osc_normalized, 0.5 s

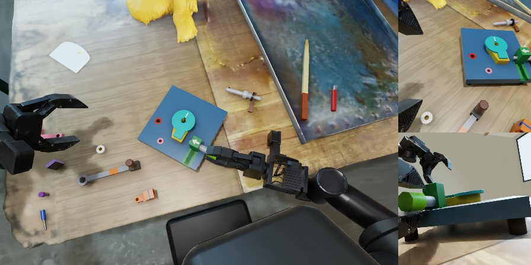R 304 -28 71, 49 87 0, -13 8 -99, 34. L 447 282 172, 23 -57 -79, -60 56 -58, 93. Camera 170 38 709, 31 -8 -95, -25 -97 0

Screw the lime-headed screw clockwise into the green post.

[0.000, 0.000, -0.006, -0.038, -0.046, 0.003, 0.23, 0.000, 0.000, 0.000, 0.000, 0.000, 0.000, -0.80]
